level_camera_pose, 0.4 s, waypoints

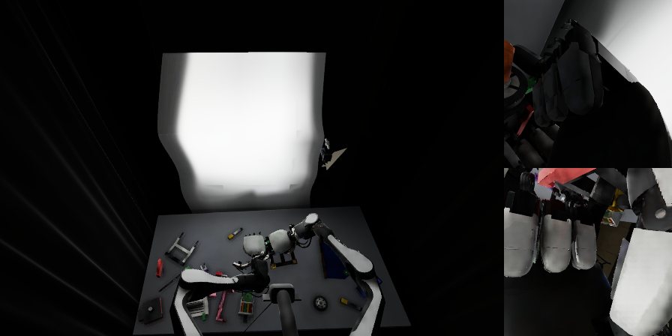R 122 1094 523, 6 97 -24, 98 -1 18, 15, tips 32 94 73, 33 53 78, 25 75 10, 40 75 -2, 55 74 -17. L 10 1115 543, 51 78 37, -22 -30 93, 19, tips 35 -96 68, 35 -50 70, 16 -73 11, 31 -72 -4, 44 -72 -18. Camera 1193, -1 71 71, 100 2 0
R531773381506597476598499518015t500500500i500500500m500500500r500500500l500500500 L502779386551578537478470593019t500500500i500500500m500500500r500500500l500500500

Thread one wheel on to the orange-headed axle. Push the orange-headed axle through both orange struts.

R531773381506597476598499518000 L504779386551578537478471593000
